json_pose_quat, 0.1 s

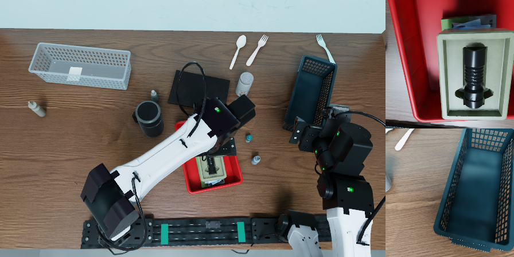R 270 -296 234, 82 -13 -55, -16 -99 0, 92. L 210 -3 182, 6 4 -100, 10 -99 -4, 92. Camera 4 45 891, 36 -2 -93, -1 -100 2
{"right": {"position": [0.270, -0.296, 0.234], "rotation": [0.037, 0.877, -0.073, 0.473], "gripper": 0.092}, "left": {"position": [0.210, -0.003, 0.182], "rotation": [0.020, -0.998, -0.051, -0.029], "gripper": 0.092}}

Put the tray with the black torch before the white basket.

{"left": {"position": [0.197, -0.027, 0.177], "rotation": [0.007, -0.995, -0.084, -0.048]}}
